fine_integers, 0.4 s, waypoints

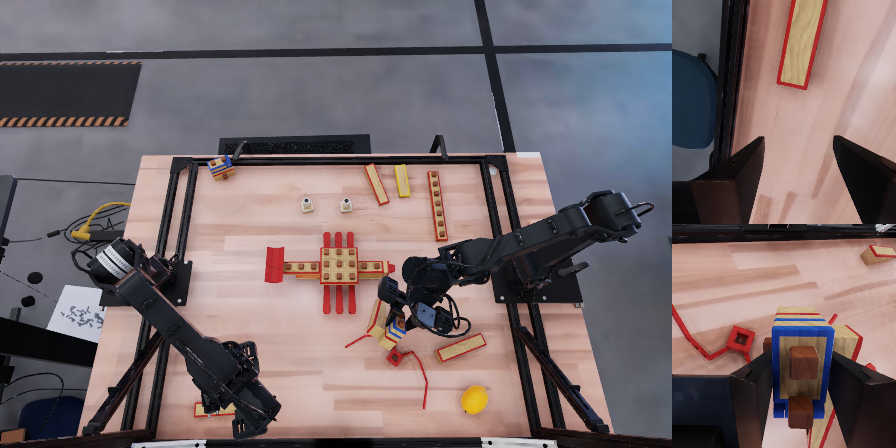R -135 -120 121, -48 51 -72, 40 85 34, 31. L -275 190 97, -16 -6 -99, 96 24 -17, 49. Camera -301 15 1024, 42 0 -91, -1 -100 0
-13540,-12049,12140,-3808,-24341,-6142,3131,-27537,18999,9744,-18744,-23939,2210,4905

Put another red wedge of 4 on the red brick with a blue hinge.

-13538,-12044,12147,-3807,-24339,-6147,0,-29333,21631,8995,-21138,-22965,509,4962
